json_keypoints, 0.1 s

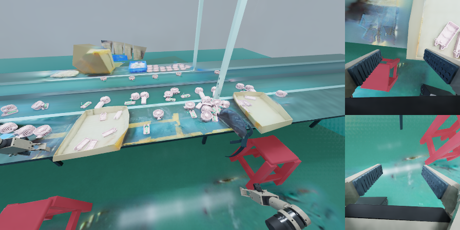R 505 -443 -144, 52 -3 -85, -4 -100 1, 76. L 605 717 94, 39 14 -91, 30 -95 -2, 76. Base. Head 0 40. Camera 255 1 649, 76 1 -65, 0 -100 0
{"right": {"points": [441.9, -438.8, -41.7, 506.5, -395.0, -144.6, 502.6, -490.5, -143.3]}, "left": {"points": [559.1, 699.9, 203.8, 619.9, 671.7, 93.3, 590.9, 762.8, 95.5]}, "base": [0.0, 0.0, 0.000], "head": [0.000, 0.699]}

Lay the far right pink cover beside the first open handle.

{"right": {"points": [441.7, -439.0, -41.7, 506.3, -395.2, -144.6, 502.4, -490.8, -143.3]}, "left": {"points": [559.2, 700.0, 203.8, 619.8, 671.8, 93.3, 590.9, 762.9, 95.5]}, "base": [9.6, 1.6, -0.014]}
